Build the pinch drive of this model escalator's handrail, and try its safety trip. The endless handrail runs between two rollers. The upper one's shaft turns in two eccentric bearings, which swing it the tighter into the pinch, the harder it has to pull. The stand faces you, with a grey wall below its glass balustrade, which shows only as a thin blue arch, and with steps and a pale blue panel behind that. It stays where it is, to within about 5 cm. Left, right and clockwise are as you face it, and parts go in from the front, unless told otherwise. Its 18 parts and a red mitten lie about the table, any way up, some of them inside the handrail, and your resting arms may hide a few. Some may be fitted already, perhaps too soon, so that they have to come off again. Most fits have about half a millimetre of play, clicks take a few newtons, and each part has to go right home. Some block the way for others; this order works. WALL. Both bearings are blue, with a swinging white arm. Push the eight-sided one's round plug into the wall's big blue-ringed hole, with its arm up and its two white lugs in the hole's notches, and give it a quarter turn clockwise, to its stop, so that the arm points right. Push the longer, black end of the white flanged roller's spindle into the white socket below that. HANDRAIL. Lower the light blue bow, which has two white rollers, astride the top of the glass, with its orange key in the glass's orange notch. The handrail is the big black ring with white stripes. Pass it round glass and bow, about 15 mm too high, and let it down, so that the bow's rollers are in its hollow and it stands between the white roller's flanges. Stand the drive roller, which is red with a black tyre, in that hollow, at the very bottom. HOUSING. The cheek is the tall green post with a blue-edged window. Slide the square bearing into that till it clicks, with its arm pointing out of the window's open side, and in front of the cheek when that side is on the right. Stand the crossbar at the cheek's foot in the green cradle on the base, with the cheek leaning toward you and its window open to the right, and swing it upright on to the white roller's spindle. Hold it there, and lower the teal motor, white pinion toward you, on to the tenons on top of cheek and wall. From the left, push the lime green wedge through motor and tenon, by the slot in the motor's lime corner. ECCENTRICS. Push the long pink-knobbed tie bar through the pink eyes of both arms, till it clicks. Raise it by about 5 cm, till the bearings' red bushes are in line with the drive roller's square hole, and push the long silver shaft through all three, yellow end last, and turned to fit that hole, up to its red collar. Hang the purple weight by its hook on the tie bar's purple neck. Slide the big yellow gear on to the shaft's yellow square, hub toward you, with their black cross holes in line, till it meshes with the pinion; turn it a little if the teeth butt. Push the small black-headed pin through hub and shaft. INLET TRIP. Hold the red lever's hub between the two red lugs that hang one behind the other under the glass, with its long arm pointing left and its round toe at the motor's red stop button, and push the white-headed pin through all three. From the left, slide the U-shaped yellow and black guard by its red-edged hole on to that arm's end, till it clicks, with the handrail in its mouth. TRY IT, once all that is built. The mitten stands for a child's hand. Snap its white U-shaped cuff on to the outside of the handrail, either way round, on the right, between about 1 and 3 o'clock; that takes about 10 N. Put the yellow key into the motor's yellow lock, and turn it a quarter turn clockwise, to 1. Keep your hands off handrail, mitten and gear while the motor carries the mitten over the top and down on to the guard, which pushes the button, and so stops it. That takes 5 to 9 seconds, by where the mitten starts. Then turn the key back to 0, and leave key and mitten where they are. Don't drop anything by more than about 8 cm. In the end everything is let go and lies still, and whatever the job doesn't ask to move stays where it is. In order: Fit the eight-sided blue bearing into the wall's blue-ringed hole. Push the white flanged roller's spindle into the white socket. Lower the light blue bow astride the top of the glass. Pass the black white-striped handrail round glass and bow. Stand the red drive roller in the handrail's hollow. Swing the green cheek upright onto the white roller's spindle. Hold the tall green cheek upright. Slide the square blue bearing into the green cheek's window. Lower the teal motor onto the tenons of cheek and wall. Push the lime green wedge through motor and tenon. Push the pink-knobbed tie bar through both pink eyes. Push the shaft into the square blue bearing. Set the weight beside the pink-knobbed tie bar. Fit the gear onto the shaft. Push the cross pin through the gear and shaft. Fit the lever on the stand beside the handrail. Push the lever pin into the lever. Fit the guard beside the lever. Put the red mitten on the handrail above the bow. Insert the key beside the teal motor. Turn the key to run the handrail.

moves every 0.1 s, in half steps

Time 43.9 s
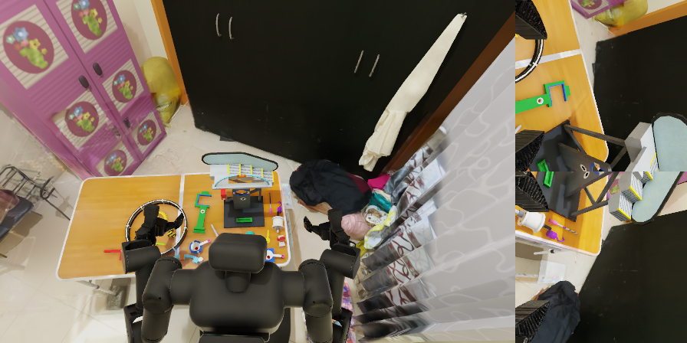C558 R571805380477558578597504526105e564794260 L407804384521558579596504472105e407792262

R498500498502498500500 L503506496498502502491
R495498493504494503500 L503514494495504503491
R489500480507484505500 L511540483486514510492
R484498471511476506500 L516562474479522515500
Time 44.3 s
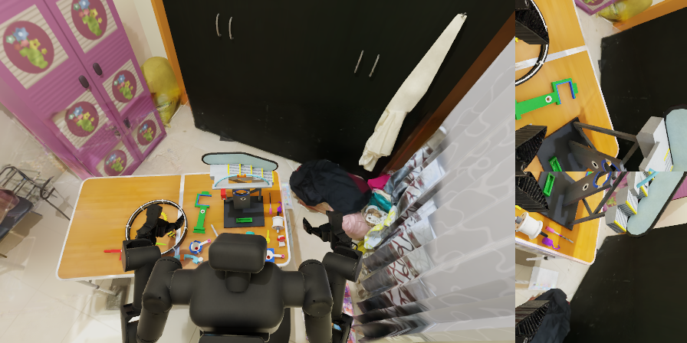C558 R567804378468553579593504536105e564792255 L408809382523564574593506465096e402790262

R482500459515470508500e509460429 L522582465471528520500
R477498454519464511500e521454428 L524594459466532521500
R484506445517462509500 L529602456464536525500
R478504446519462509500 L530610452462538526500
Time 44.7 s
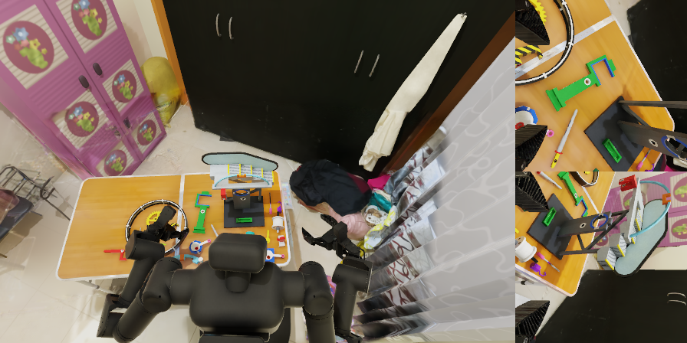C558 R561801369442537573579503561105e566785244 L413828374526583550581510442096e386781267

R481502455519466509500e532472477 L530608452464538527500
R482500461515468508500e543472486 L527606454464538527500
R488506472507478505500 L524596459466534523500
R494504487504490503500 L522584465470530522500
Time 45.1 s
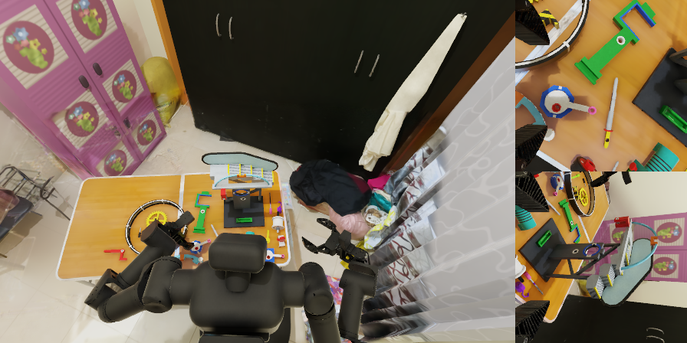C558 R557801362427527563566500575105e571781242 L418849364519596521562505422096e375775283

R497502495e523484493 L518568472477526519500
Re528480492 L514554478481522515500
R499506496 L506534487489514508500
R498504498 L503518494493506505500
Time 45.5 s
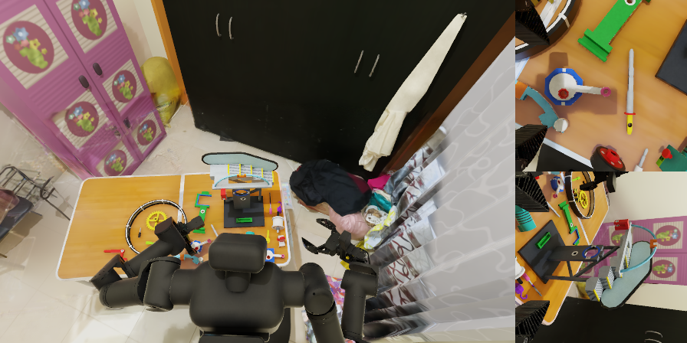C558 R557801362427527563565500576105e574779241 L421859360513599508551501414096e374774294

L500506500
Re510492498
Re511492496
hold
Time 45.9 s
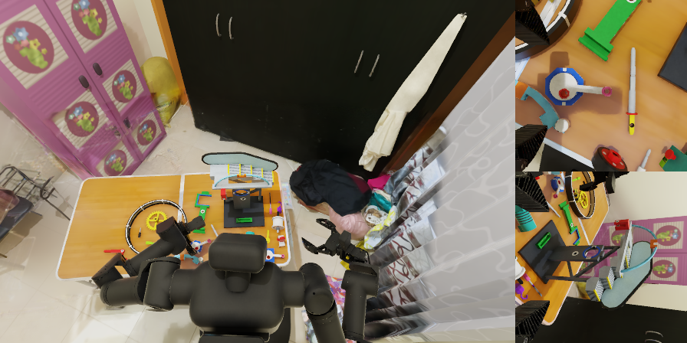C558 R557801362427527562565500576105e575778241 L421859360511599507551500414096e375774296

hold
hold
L504518501
L506534501
L510554500
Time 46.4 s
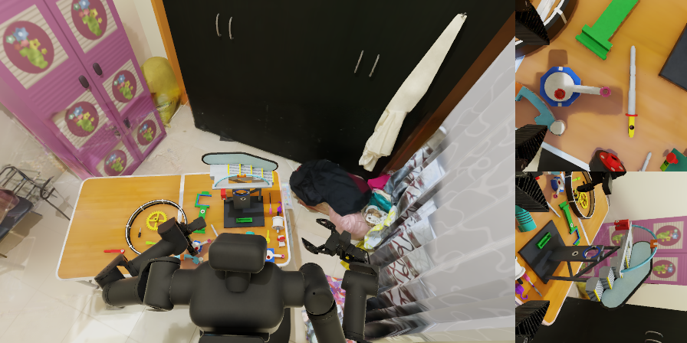C558 R557801362427527562565500576105e575778241 L422864361511599507551501414096e377776296

L512566502
L509544497
L504532499
L503536505
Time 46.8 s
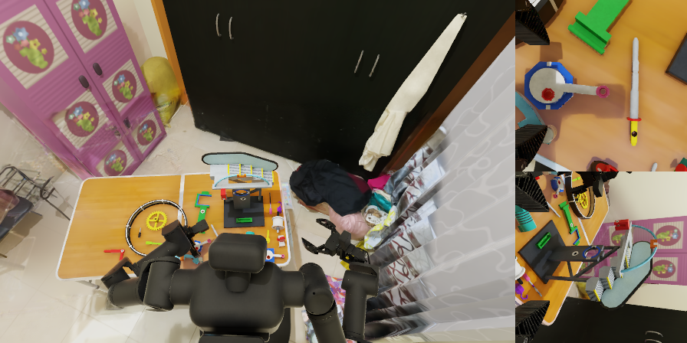C558 R557801362427527563565500576105e575778241 L424874361511599507551500414096e380780296

L504532501
L502520502
L500508502
hold
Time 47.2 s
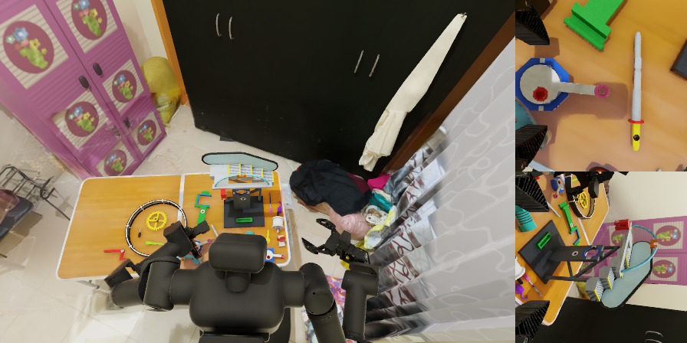C558 R557801362427527563565500576105e575778241 L424877361511599507551500414096e382782296

L500500502500502500460
L500500500500502500460
L498500502500500500460
L498500500500500500460
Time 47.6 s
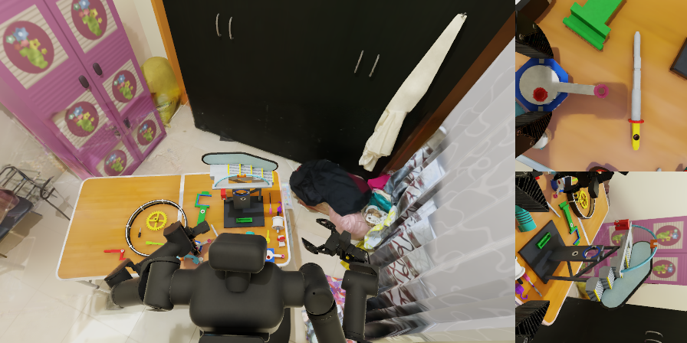C558 R557801362427527563565500576105e575778241 L424877361511599507551500414066e382781296

L500500500500500500460
L500500500500500500460
L500500500500500500460
L500490500
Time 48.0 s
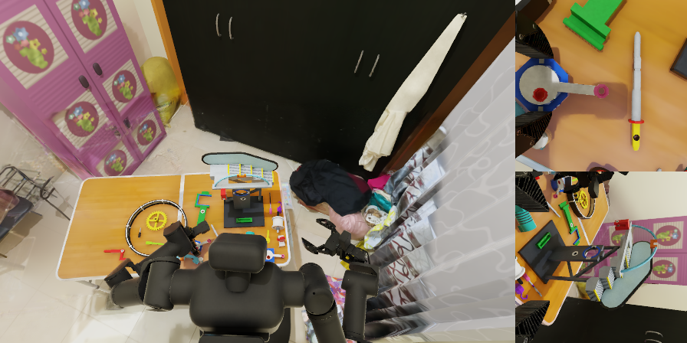C558 R557801362427527563565500576105e575778241 L424877361511599507551500414066e381781296

L500478500
L498448500
L496426499
L497430504
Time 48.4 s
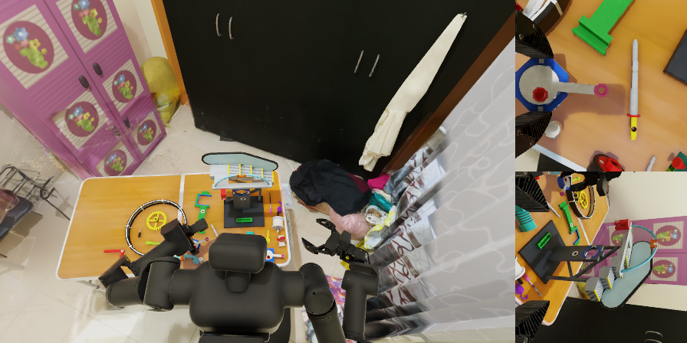C558 R557801362427527563565500576105e575778241 L423867360511599506551500414066e378778296

L502442502
L501468504
L501488506
hold
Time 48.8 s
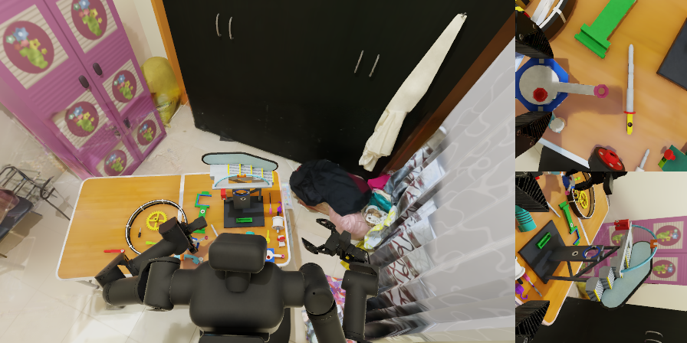C558 R557801362427527563565500576105e575778241 L423861360511599506551500414066e376776297

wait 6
L508494501506504501490
L514488504510508502490
L536474505523518506490
L551462508537526512490
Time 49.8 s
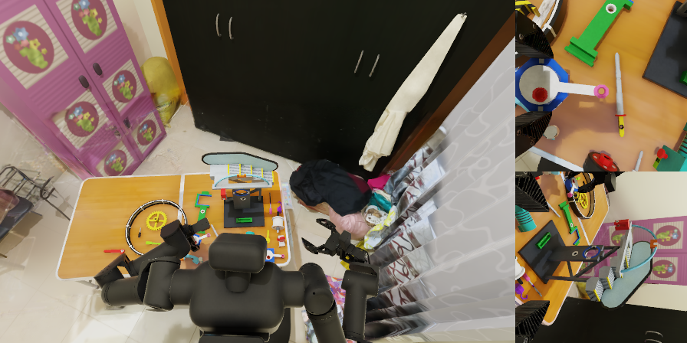C558 R557801362427527563565500576105e575778241 L427856364508598521543515411066e376775296

L569456500539530510490
L569456500539532510490
L574452507541538508490
L575450510543540509490
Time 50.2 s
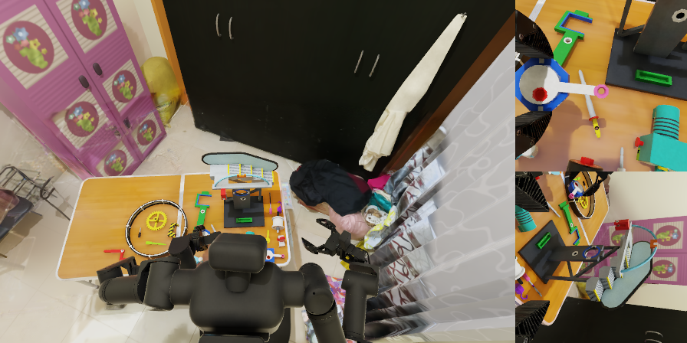C558 R557801362427527563565500576105e575778241 L441845367509587549518547413066e374774295

L580452508543544509490
L582454508543546507490e494494499
L581458510542548502490e487486490
L578466508536548500490
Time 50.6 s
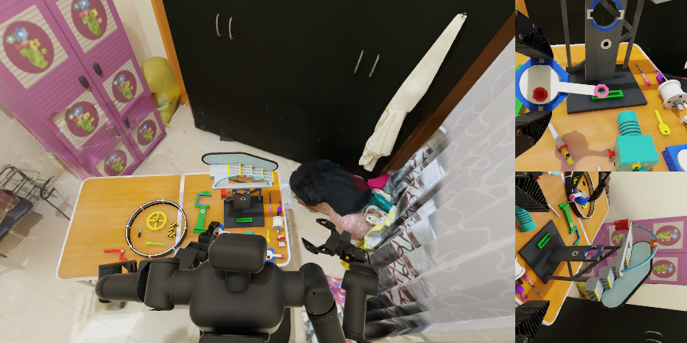C558 R557801362427527563565500576105e575778241 L458834370528567568490573432066e372771296

L575470514534548489490
L577468524534546479490
L564474530526532465490
L560478533519522452490
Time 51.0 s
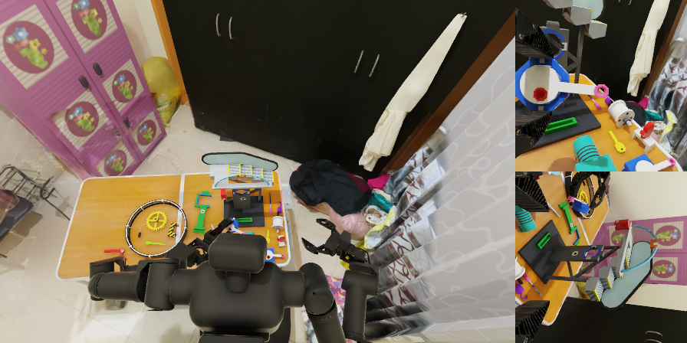C558 R557801362427527563565500576105e575778241 L476828374560542568492588453066e369766298

L543482535518506446490
L535486534515494442490
L533494525511488441490
L527496524511482443490
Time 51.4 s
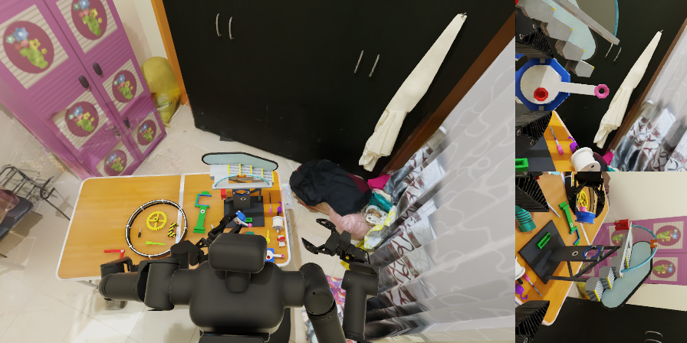C558 R557801362427527563565500576105e575778241 L483822381567504574533588465066e377775298

L523496524511478443490e579582486
L522496526511476443490e593582486
L516500529509474445490
L514502530507472444490
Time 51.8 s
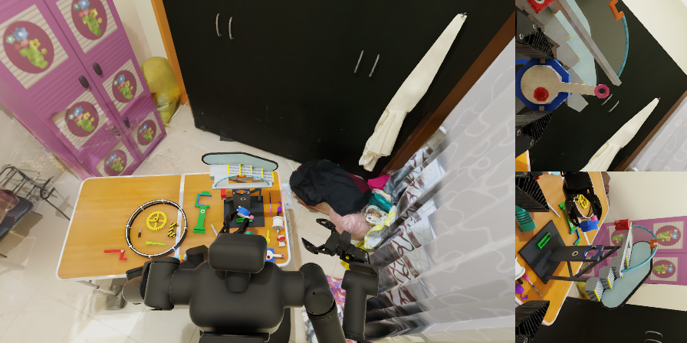C558 R557801362427527563565500576105e575778241 L487820386551475582568570479066e393789297

L511504534501472443490
L511506536496474445490
L502512539488474448490
L500520538480476448490
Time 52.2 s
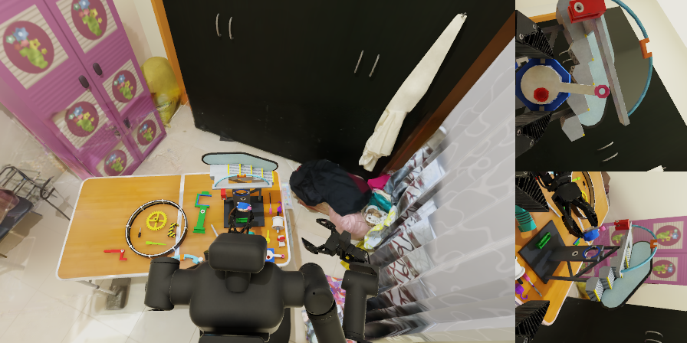C558 R557801362427527563565500576105e575778241 L488821395515465592595531496066e417798300

L495522534474480456490
L493524529472486461490
L490524525473488467490
L494520525476492474490
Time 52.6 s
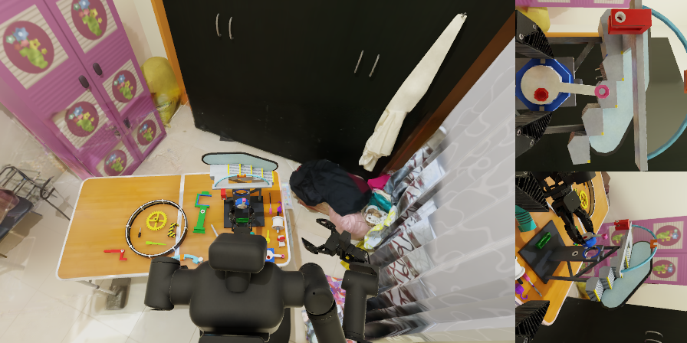C558 R557801362427527563565500576105e575778241 L485827402498482598600505503066e426800300

L497510536486496486490
L497502544495498493490
L500498542
L501496533e505492535
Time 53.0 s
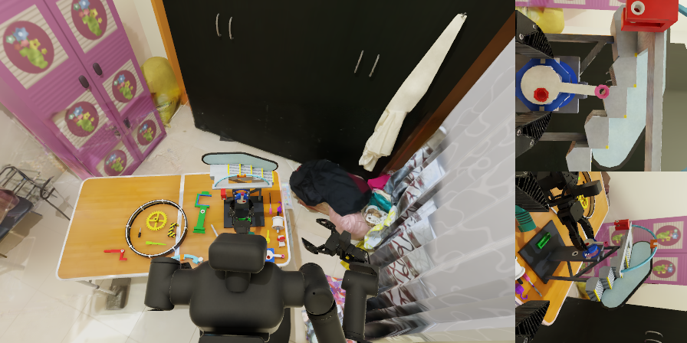C558 R557801362427527563565500576105e575778241 L484828410495487599600500505066e429800303

L501498518e497494530
L505494509
L504500501
hold
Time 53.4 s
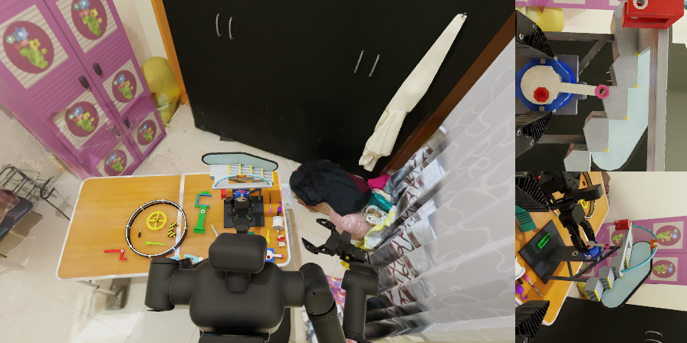C558 R557801362427527563565500576105e575778241 L484827412495487599600500505066e429799306

hold
L504498499
L504498499
hold
hold
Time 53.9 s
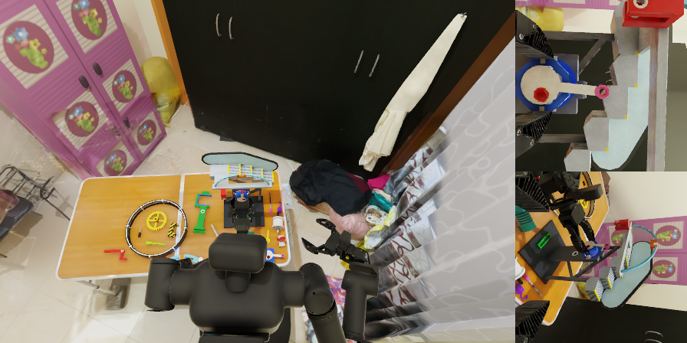C558 R557801362427527563565500576105e575778241 L485827412496487599600500504066e429799306

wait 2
L500500498
L499500496
L499502494
L497504491
L497506493e490496511
